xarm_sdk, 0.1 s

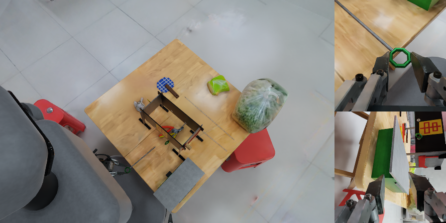R 115 -256 60, 70 67 -26, 19 18 97, 35. L 102 47 57, 54 -58 -61, -73 -68 0, 29. Camera 171 -177 1111, 26 28 -93, 73 -68 0
right.set_servo_cartesian([115.4, -256.2, 60.3, 104.9, -0.1, 133.9])
right.set_gripper_position(336)
left.set_servo_cartesian([101.7, 46.6, 56.9, -179.9, -52.4, -47.0])
left.set_gripper_position(276)

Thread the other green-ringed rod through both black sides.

right.set_servo_cartesian([115.4, -256.1, 60.2, 104.9, -0.1, 133.8])
right.set_gripper_position(345)
left.set_servo_cartesian([104.2, 72.9, 73.9, -180.0, -52.5, -44.9])
left.set_gripper_position(0)
